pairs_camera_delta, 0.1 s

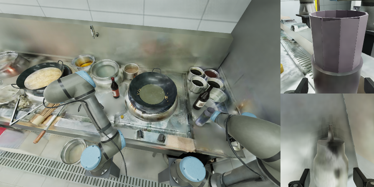R 731 396 878, 22 80 55, 85 12 -51, 70. L -362 207 1031, 63 76 -16, -73 51 -44, 87. Camera 1011, 2 -63 -77

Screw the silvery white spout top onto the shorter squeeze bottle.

R: position x=+3 y=+12 z=+9 rotation rx=+0.0 ry=-0.2 rz=-0.3 grip=-40 | L: position x=+7 y=+8 z=-1 rotation rx=-0.1 ry=-0.1 rz=-0.1 grip=+1
